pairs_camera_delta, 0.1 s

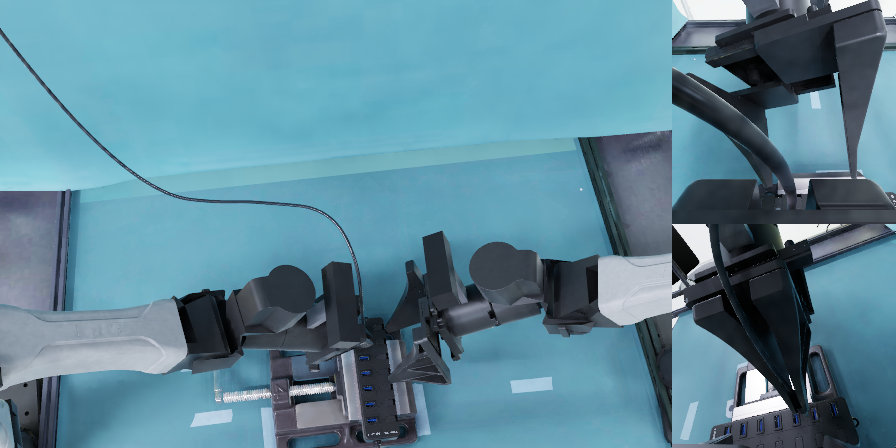R 79 167 871, -89 32 32, 0 -71 70, 74. L 36 154 883, 87 12 48, 10 91 -41, 6. Camera 963, 0 -42 -91

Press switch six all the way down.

R: grip=-1 | L: position x=+1 y=+0 z=+1 rotation rx=-0.3 ry=-0.2 rz=-0.1 grip=-6
